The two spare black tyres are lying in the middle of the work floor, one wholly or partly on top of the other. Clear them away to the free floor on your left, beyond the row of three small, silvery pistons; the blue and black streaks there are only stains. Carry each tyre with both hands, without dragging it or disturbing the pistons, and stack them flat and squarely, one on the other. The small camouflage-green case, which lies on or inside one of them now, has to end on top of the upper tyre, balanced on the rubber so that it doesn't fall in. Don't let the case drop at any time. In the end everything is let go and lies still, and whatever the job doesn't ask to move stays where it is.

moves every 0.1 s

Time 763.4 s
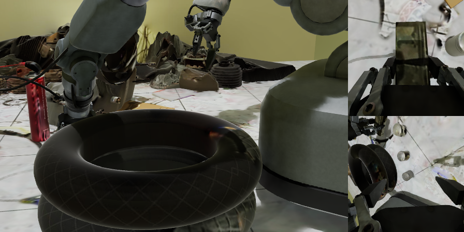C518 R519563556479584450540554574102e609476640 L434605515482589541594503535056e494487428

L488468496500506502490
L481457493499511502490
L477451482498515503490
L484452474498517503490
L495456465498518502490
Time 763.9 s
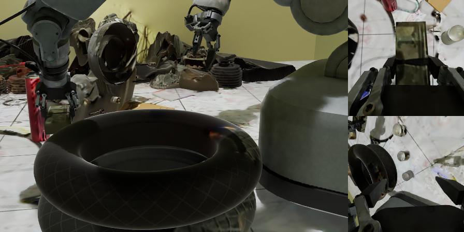C518 R519563556479584450540554574102e609476640 L427586507488590543599506514055e490475422

L503458462499519501490
L509462459499518500490
L512464457499518500490
L517467457499517499490
L519469456499516499490
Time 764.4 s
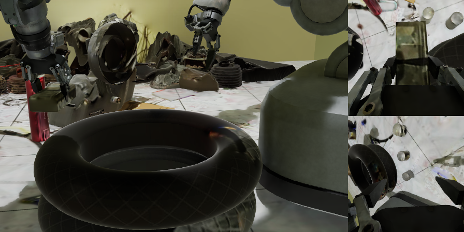C518 R519563556479584450540554574102e609476640 L430566486503590543598506481055e493457409

L526476456500515498490
L532481457501513498490
L535498461501510497490
L536511466501508496490
L526521479500504497490
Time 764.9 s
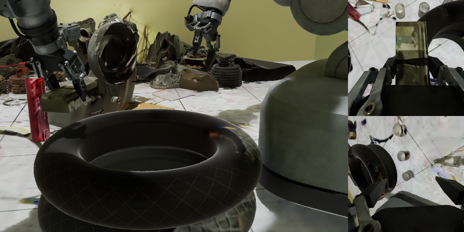C518 R519563556479584450540554574102e609476640 L446561465516589543591503459055e501445401

L511524488
L504520496
L503517499
L501512499
L501509499
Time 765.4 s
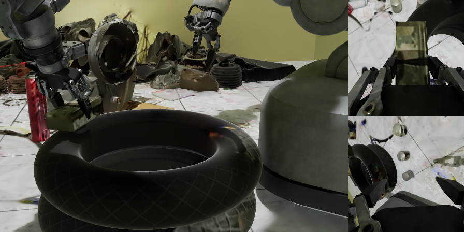C518 R519563556479584450540554574102e609476640 L447568463516589543591503459055e500448401

L501507499
L501505500
L502503500
L502502500
L502502500
L501502500
L501502500
L502502500
L502502500
L502502500
L501502500
L501502500
L502501500
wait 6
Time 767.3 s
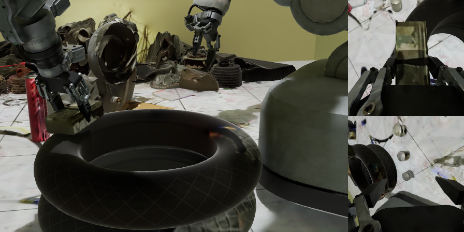C518 R519563556479584450540554574102e609476640 L447569463516589543591503459055e500449402

L501501500500501499532
L501501500500501499532
L499501500500500500525
L498500499500500501508
L498500499
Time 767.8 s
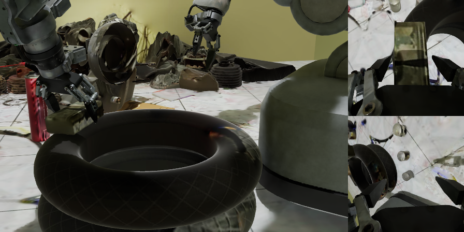C518 R519563556479584450540554574102e609476640 L448570463517589543591503458085e500449402

hold
L498499499
L498499499
L497494497
L497490496
L495478493500499500505
L494469491500500500505
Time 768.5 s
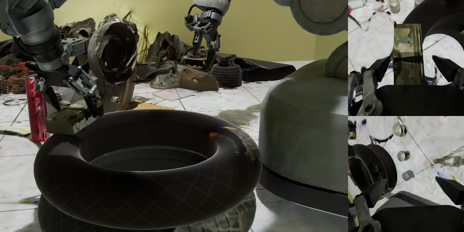C518 R519563556479584450540554574102e609476640 L448564460518589542591502458088e501446401

L491465489500500501509
L492466490501500501506
L494475493501500500509
L495483496500499500507
L497492499
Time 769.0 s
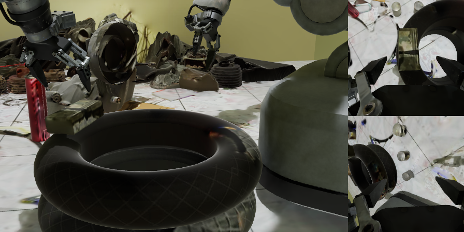C518 R519563556479584450540554574102e609476640 L445552456517589542591502458100e504440398

L497496499
L499498501
L499498501
L498499500
L498499500
L498499500
L498498500
L498498500
L498499500
L498499500
L498499500
L498499500
L498499500
L498499500
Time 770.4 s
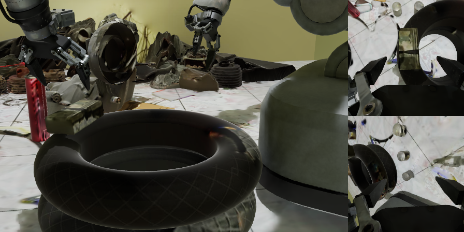C518 R519563556479584450540554574102e609476640 L445552456517589542591502459101e504439398

hold
hold
hold
hold
hold
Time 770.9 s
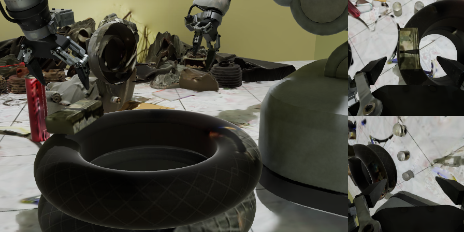C518 R519563556479584450540554574102e609476640 L445552456517589542591502459101e504439398

hold
hold
hold
hold
hold
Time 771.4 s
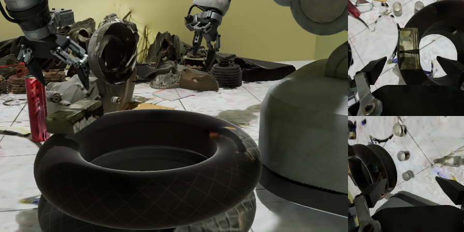C518 R519563556479584450540554574102e609476640 L445552456517589542591502459101e504439398

hold
hold
hold
hold
hold
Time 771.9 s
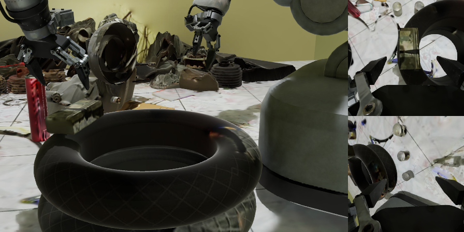C518 R519563556479584450540554574102e609476640 L445552456517589542591502459101e504439398

done
